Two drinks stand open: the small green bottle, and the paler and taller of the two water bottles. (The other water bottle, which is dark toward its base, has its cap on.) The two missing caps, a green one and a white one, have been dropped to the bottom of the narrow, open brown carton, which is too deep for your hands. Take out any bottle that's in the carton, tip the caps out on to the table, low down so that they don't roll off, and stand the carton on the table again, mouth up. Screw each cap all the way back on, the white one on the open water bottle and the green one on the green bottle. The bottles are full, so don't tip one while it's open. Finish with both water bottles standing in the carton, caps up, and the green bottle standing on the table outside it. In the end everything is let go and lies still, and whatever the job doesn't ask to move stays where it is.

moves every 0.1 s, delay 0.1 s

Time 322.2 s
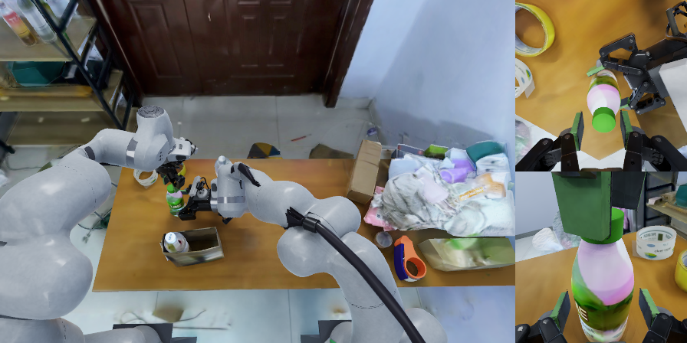C561 R421758359404525509513515598087e540656297 L426733363495598483580494440050e408616269

R557483493499499498500 L505475500496486497507
R548484491 L505483499497489497500
R536474489498498495490 L505486499496487496500
R524464487497498492490 L507487499495486496500
R516455487495498490490 L507487500494484496500
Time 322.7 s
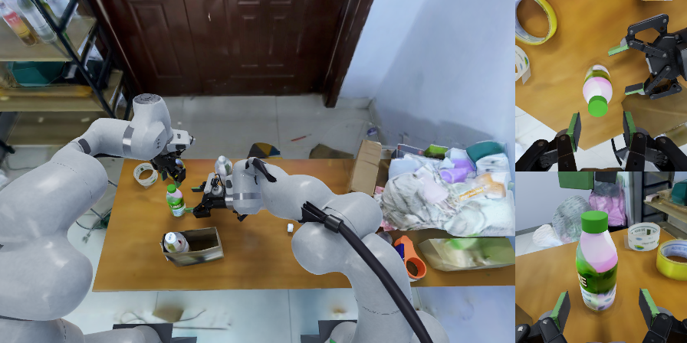C561 R435753359404528509513514598083e547646295 L428726363498598478587491452057e408616269

R517451487495499487492 L510487502494482495500
R519450485495499485493 L513488503493480495500
R518460484495500486493 L512492504494482495500
R530479484495500487486 L513495504494483495500
R541497485496500488486 L513497504494484495500
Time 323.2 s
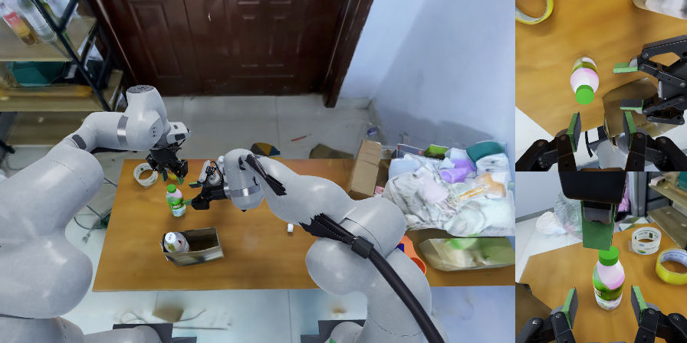C561 R439735357409541505513517598070e551632285 L432720362506596472595486473057e408616269

R552512487495500488487 L514497504493484495500
R546514490496500490500 L511498505495487496500
R547513490496500491500 L511498505495487496500
R547511490496500491500 L512498504495486496500
R551511489496499490500 L514497503494485495500
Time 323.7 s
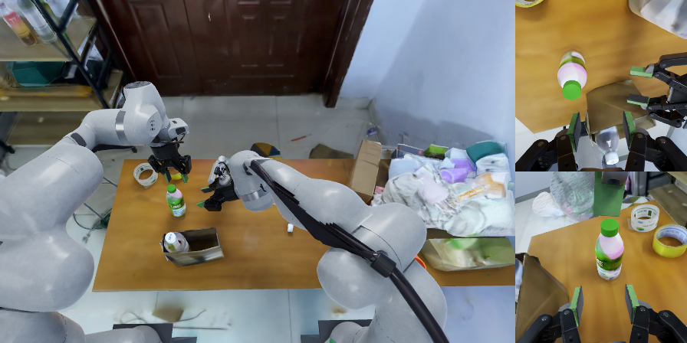C561 R453737354415553502513517598057e554626279 L436718361514593467598482491057e407617271

R543508490496500492500 L511498504495487496500
R544507490496500491500 L511498504495487496500
R546508489497499491500 L512498504495486496500
R550510488497499490500 L514498503494484495500
R542507490497499492500 L511499504495487496500
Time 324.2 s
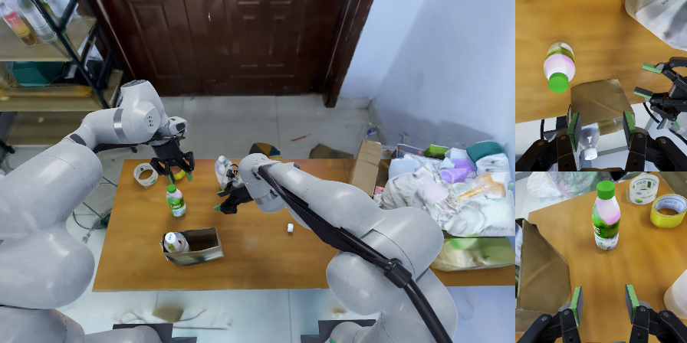C561 R468742352422563499513517598057e558623276 L440716360522591465598480509057e407617272

R544507489498499492500 L511499504495487496500
R545507489499499492500 L512499504495486496500
R550509488500498491500 L514498504494484495500
R542507489500499492500 L511499504495487496500
R543507490502499495500 L511499503495487496500
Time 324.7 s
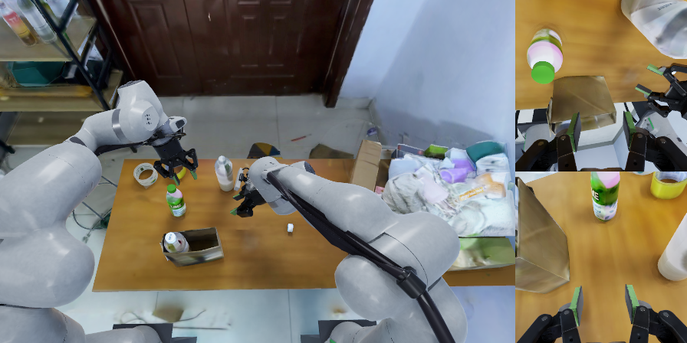C561 R483747350430571497512515598057e561620274 L445715360530588463594478526057e407618272

R545507490505499496500 L512499502495486496500
R550510490508498497500 L514499502494484496500
R543507491507498498500 L510501501495487496500
R543506490507499501500 L510501500495487496500
R543505491508500504500 L511502499495486496500
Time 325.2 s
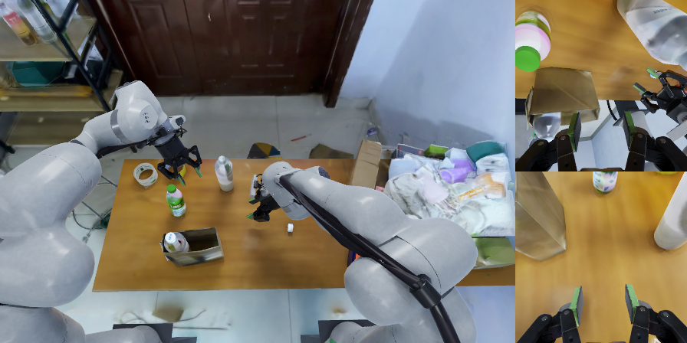C561 R497751347434576499509509599057e565618271 L450713360538585463588478542057e407618272

R547506491509500506500 L512501499495484496500
R540504492507501506500 L509502499496486497500
R540502490504501505500 L509501499496486497500
R539500490502502504500 L510500500497484497500
R542500489501502504500 L511499500497483497500
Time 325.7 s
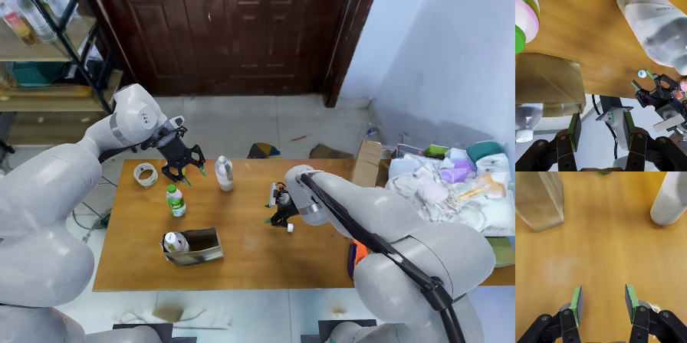C561 R513756345433574504507500600057e569617270 L454712359546580463580480557057e407618272

R534498489501502504500 L508500499498485498500
R537497488501501504500 L507499498498485499500
R539497486500501504500 L508497497498484499500
R544497484500500503500 L509496496497482498500
R537496485 L507496496498485499500
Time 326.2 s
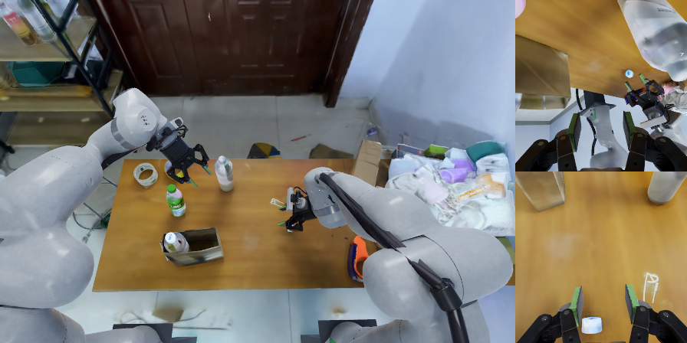C561 R527758343433574506509500600057e573616270 L459712359554577465569483570057e407617272

R537497484 L508497495498483499500
R535497484 L509496496498482499500
R534498483 L509497495498482498500
R527497485500500503500 L506498495499485499500
R517502487500500503500 L505498495499485499500
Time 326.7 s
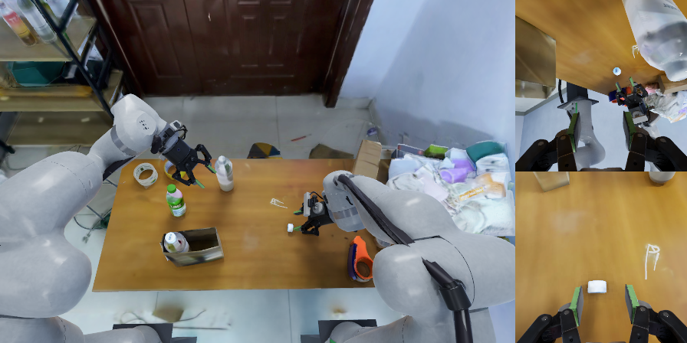C561 R541760339433574506509500600057e577615269 L464711359561573470556487582057e407616269

R508506489 L505497496499485499500
R503509490 L505497496499486499500
R501510492 L504498496499487500500
R499511495 L503498497499488500500
R496511498501501503500 L503498497500488500500
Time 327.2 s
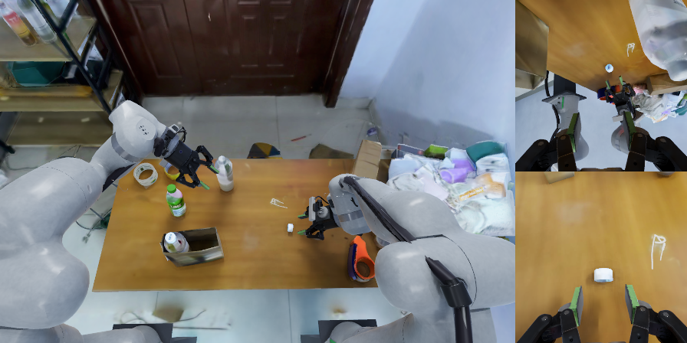C561 R544762336433574505507500600057e578615269 L467710358566571475545490589057e408614265

R494510500501502503500 L502498498500489500500
R492509501501502503500 L502498497500489500500
R493506502500502503500 L501498497500490500500
R495504503501502502500 L501499498500490500500
R496503504501502502500 L500499498501492500500
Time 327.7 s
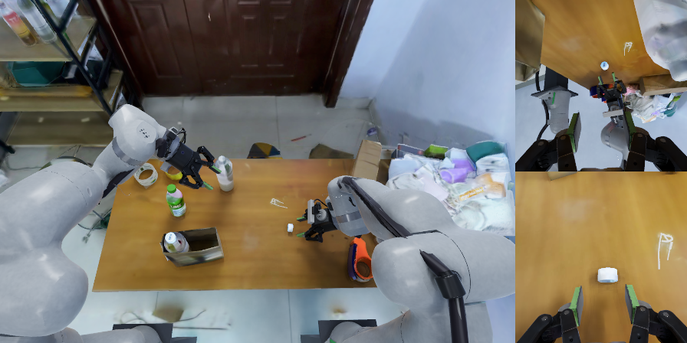C561 R543765334432573504507500600057e578616271 L469709357568570478537493593057e409613263

R496502505501502502500 L498500498502493500500
R496502505501502502500 L497500499503494501500
R497503504 L497500499503495501500
R498503503 L497499499503495501500
R499502502 L497499498502496501500
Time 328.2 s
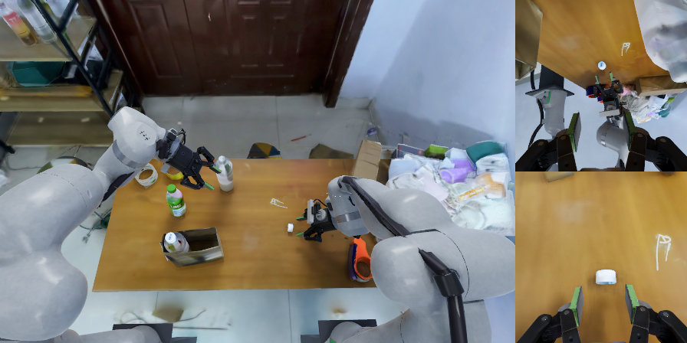C561 R542765335431573506508500600057e577616272 L470709358569570481533493594057e409613262

L497499497
L498499498
hold
hold
L500501502
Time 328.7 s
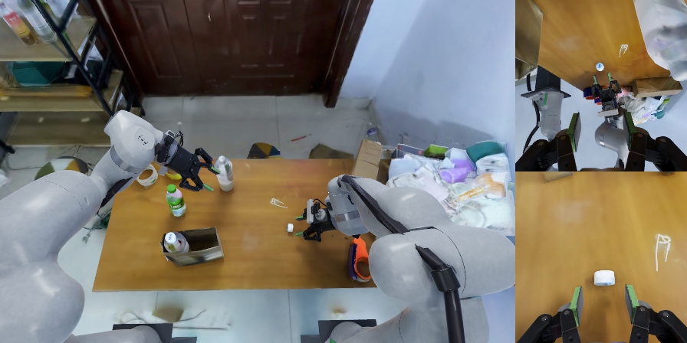C561 R542766336431572506508500600057e577617273 L469708356569571484530492595057e409612258

L501501503
L501501502
L501501502
L501501502
L501501503
L501501503
R497502500 L503499502496499498500
R494505500500502500500 L506497502492497498500
R491508500 L512492501485494496500
R490511499 L517489501480493494500
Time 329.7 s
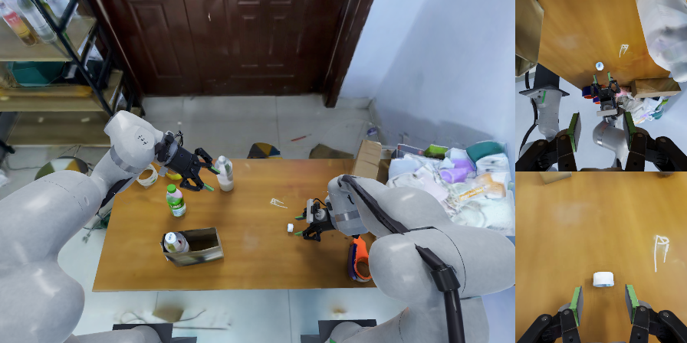C561 R541765336430572507510499600057e577617273 L469708356570570484527495596057e409612259

R490514498 L520487501477492493500
R490516499 L521488502475491493500
R491517501 L522489503475491493500
R491517502 L523490502475491493500
R493515502 L524491502475491493500
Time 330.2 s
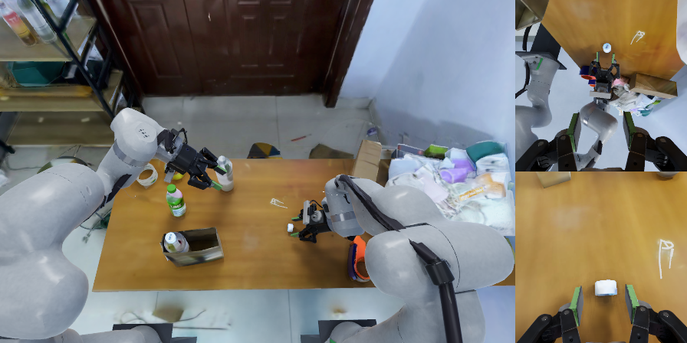C561 R538768336429570508511500599057e576618275 L477704355576559475514522597057e409613263

R495513502500499497500 L524492501474490493500
R497510501500499497500 L524493501474490493500
R498509501500499497500 L524494501474491492500
R499507501500499497500 L524496501475491492500
R499507501500499497500 L524497501475491492500
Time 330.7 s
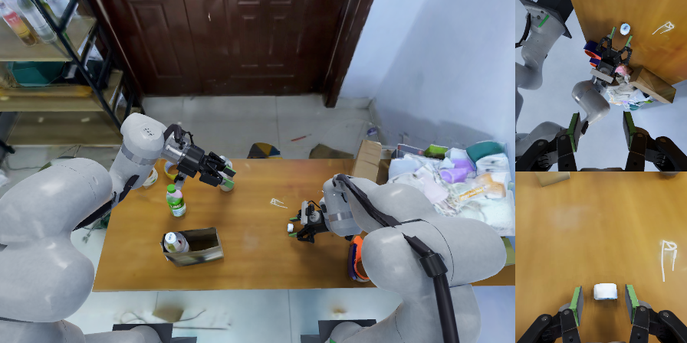C561 R537769336429570508510500599057e575620278 L485702354584545471503551586057e409616269

R499507501500500497464 L524498500475491493500
R499505500500500498464 L525498499474491493500
R500503500499500499464 L525499498474491493500
R500501500500500500478 L525500497475491493500
R501500501500500500490 L524502495475490492500
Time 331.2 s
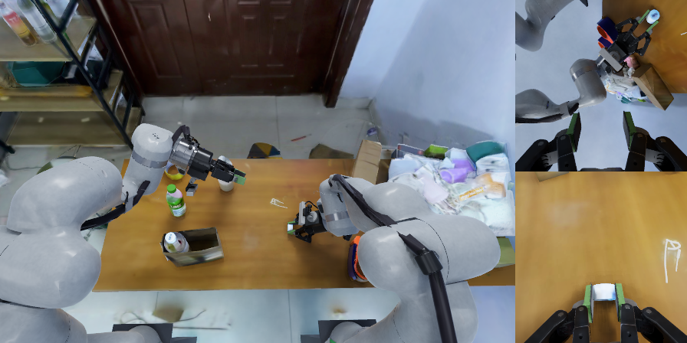C561 R536771336431572507510499600030e574620278 L494702355591530472496575566057e409618273

R502500500500500500491 L523503495475490493500
R502500500500500500491 L523504495475490493500
L523505495475490494500
R502489500 L524505496475489494500
R502478500 L524506497475489494500
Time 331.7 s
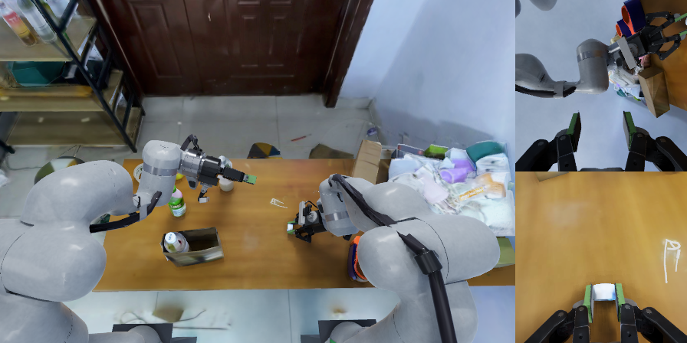C561 R536771336431572507510499600030e574620278 L503702353597514478496593538057e410620276

R500464501 L521505497478491495500
R499450501 L518505497482492496500
R498442500 L515503498485493497500
R497438498 L512502498488494497500
R496438495 L511502497489495497500
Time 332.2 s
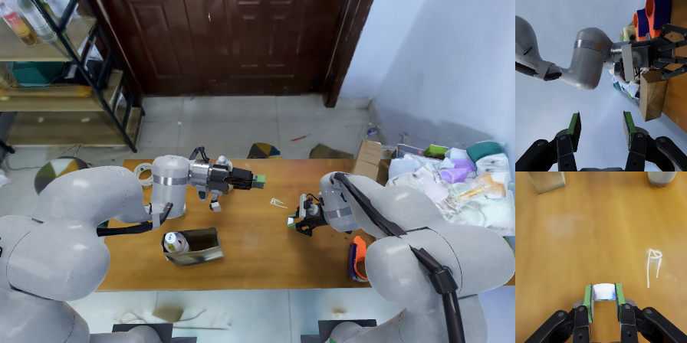C561 R535761341431572508510498599030e576617272 L510704353599504487497599513057e412621277

R496442493 L510502497490496498500
R495444493 L508502498492497498500
R494445493497498501490 L507501498494498498500
R494447494497497501490 L506500499495498498500
R494447496497498500490 L505501499497499499500
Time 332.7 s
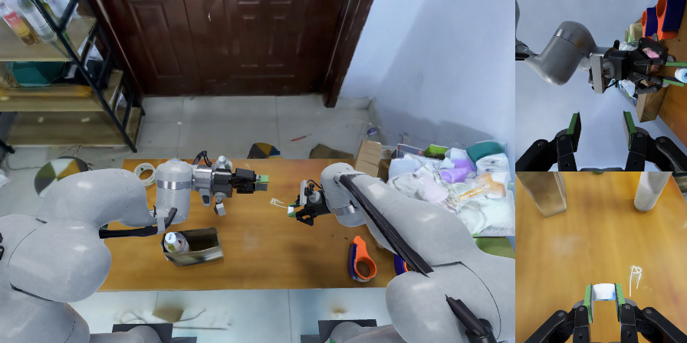C561 R534743344431572509510498599030e579611257 L512705352600501491499600502057e413621277

R494446499 L504501499
R494447501 L504500498
R493446502498498500490 L503500499
R492447502498498500490 L503500499
R493449502498498500490 L503500499
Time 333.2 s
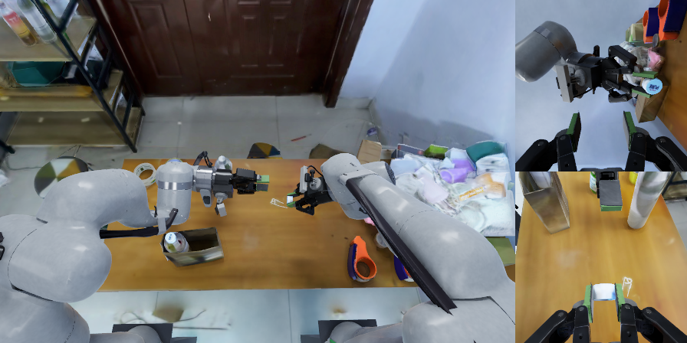C561 R531725348431572508510498600030e581609247 L513705352600501492499600500057e413621277

R491452501498498500490
R489457500498498499490
R489463498497498498490 L498499501
R491473496497498498490 L497499501
R490479494497498498490 L498499501
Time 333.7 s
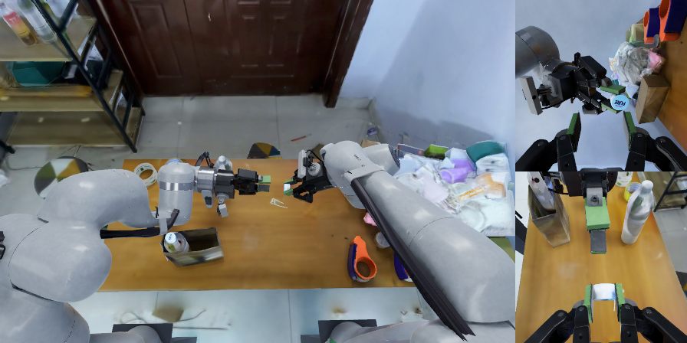C561 R527710352430571508509497600030e582608242 L514705352600501492499600500057e413621277

R491484494497498498490
R490487493497498498490
R491488493497499498490
R492489493497499498490
R496491493498499498490
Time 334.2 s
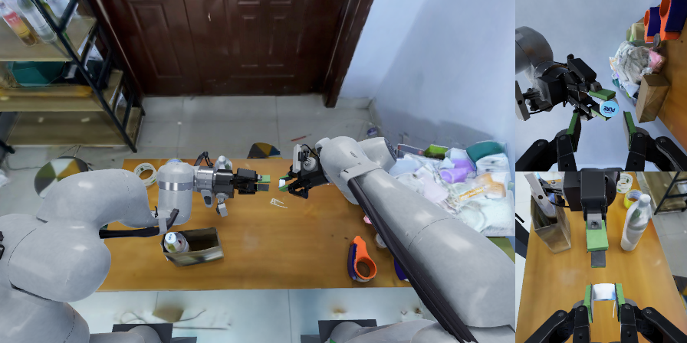C561 R523706353429570507508498600030e582608241 L514705352600500492500600500057e412621277

R496492493498499497490
R495494493498499497490
R493494493498499497490
R494495493498499497490
R497496494498499497490
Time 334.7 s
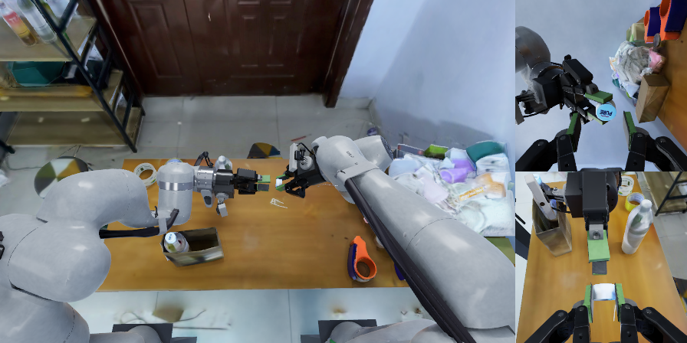C561 R520705353429570507507498600030e581608241 L514705352600500492500600500057e412621277

R500497495498500497490
R502497496498500497490
R502497496498500497490
R502497496498500497490
R501497496
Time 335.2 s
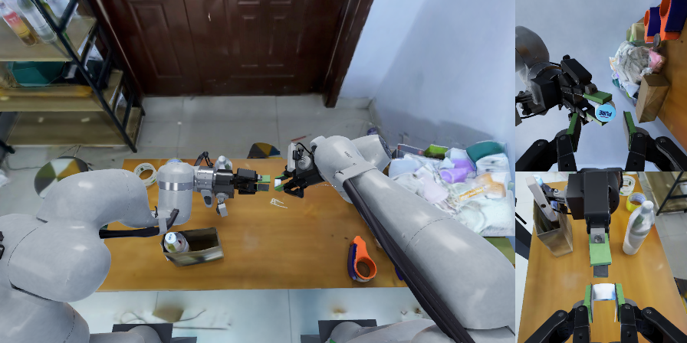C561 R519705352430571506507499600030e581608241 L514705352600500492500600500057e412621277

R500497496
R500497496
R501497496
R501498496
R501499497
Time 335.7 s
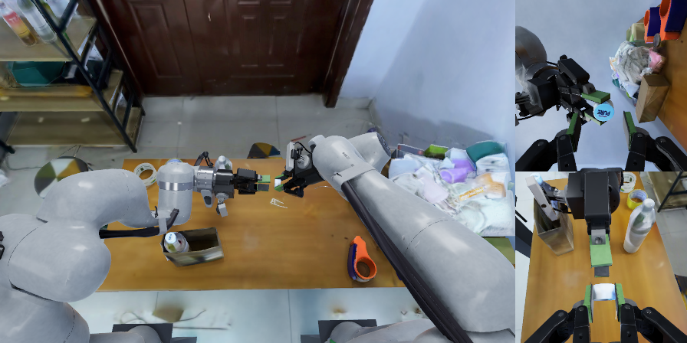C561 R519704352431572505507500600030e581608241 L514705352600500492500600500057e412621277

R501501498
R502502498
R502502498
R502502499
R502502499
R502501499
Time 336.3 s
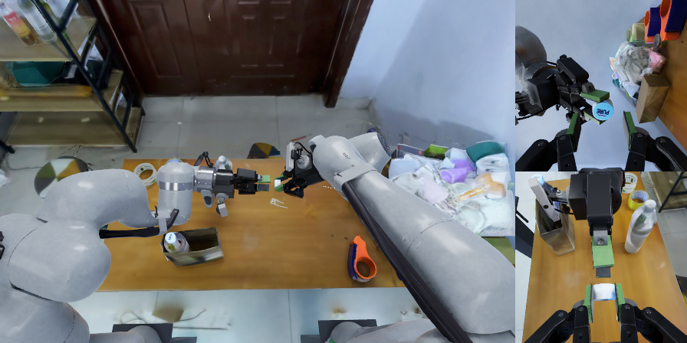C561 R519704351431572505507500600030e581608240 L514704352600500492500600500057e412621277

hold
hold
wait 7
L504502498
L508503497
L508503497
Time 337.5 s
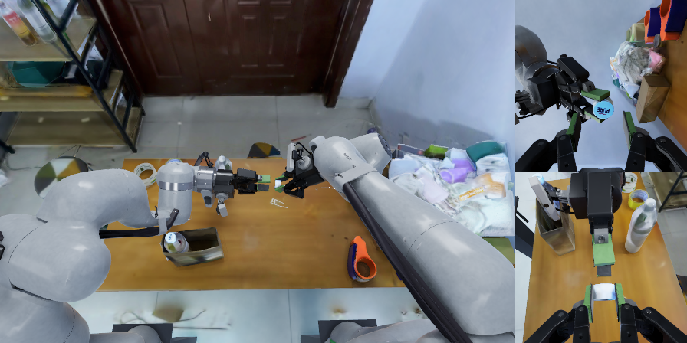C561 R519704351431572505507500600030e581608240 L514705352600500492500600500057e412621277

L511503498
L513502500
L513501501
L515501503
L515501504
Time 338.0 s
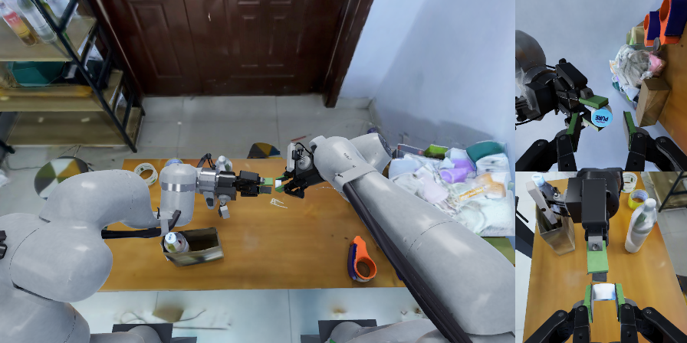C561 R520704351431572505507500600030e581608240 L516705350600500490500600500057e413621278

L515501506
L514501508500497500500
L512500509500496500500
L511499510500496499500
L510499511500496499500
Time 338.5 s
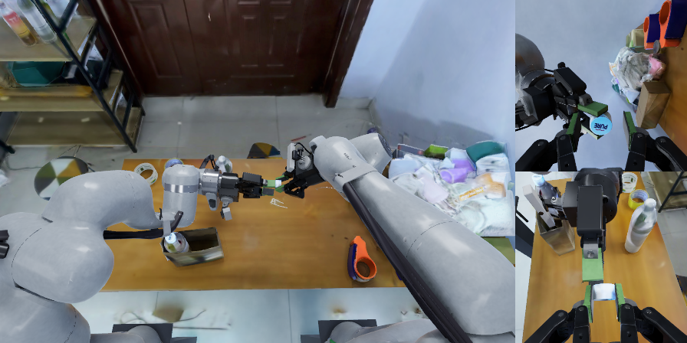C561 R520704351431572505507500600030e581608240 L518705348599500489500600500057e414621278

L509500510500497500500
L508500510500497500500
L508500510500497500464
L508499509500497500464
L506500506500498500466
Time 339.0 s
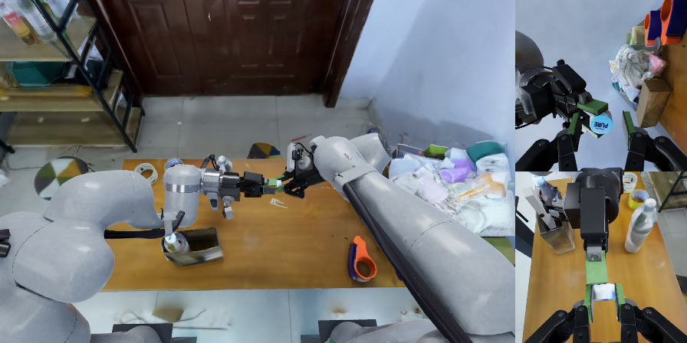C561 R520704351431572505507500600030e581608240 L519705350600500491500600500047e414621278

L503500503500499500481
R498500500 L501500502500500500490
R497499500 L500500501500500500490
R497499500 L500500501500500500490
R497499500
R497499500
R497499500
R497499500
R497499500
R497499500
R497499500
R497499500
R497499500
R497499500
R497499500
R497499500
R497499500
R497499500
R497499500
R497499500
R497499500
R497499500500500501529
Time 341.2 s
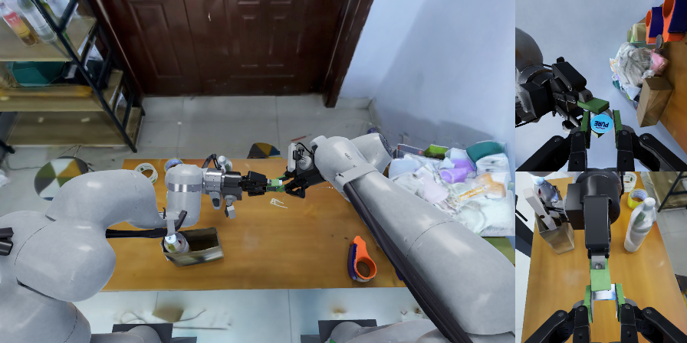C561 R520704351431572505507499600030e581608240 L520705350600500492500600500030e414622279

R497499500500500501529
R497499500500500501529
R499500502500501500519
R503500504500502500507 L500500497
R505500505 L499500496
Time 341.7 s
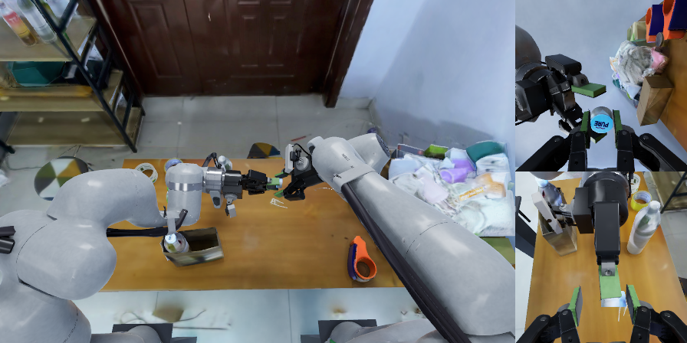C561 R518704350431572504506500600059e581608240 L520705352600500493500600500030e414622279

R505500505 L499499496
R505501504 L499499496
R504501504 L499499496
R503501503 L498499496
R501501502 L498499497
